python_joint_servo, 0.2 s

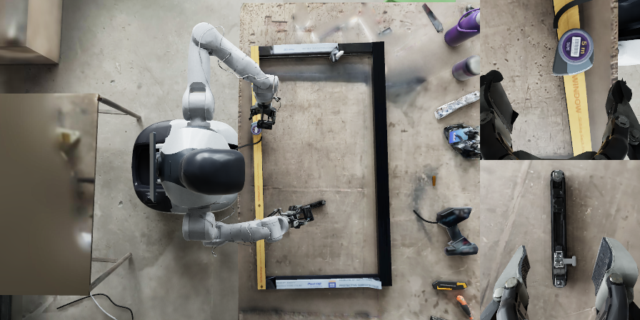R joints -78 -72 88 -121 -67 -3 80, 461 -224 95, 66 21 -72, 29 -96 -1, 71. L joints 81 -8 -80 -128 22 -57 -48, 265 221 141, -3 -52 -85, -100 9 -3, 99. Camera 202 8 1964, -2 1 -100, 100 0 -2
right.servo_j([-1.360, -1.249, 1.536, -2.120, -1.170, -0.053, 1.390])
right.gripper.move(0.071)
left.servo_j([1.416, -0.142, -1.397, -2.228, 0.377, -0.998, -0.834])
left.gripper.move(0.099)

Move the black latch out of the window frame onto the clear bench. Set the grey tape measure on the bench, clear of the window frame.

right.servo_j([-1.340, -1.244, 1.504, -2.100, -1.177, -0.042, 1.407])
right.gripper.move(0.070)
left.servo_j([0.908, -0.111, -0.850, -2.277, 0.422, -1.000, -0.817])
left.gripper.move(0.098)
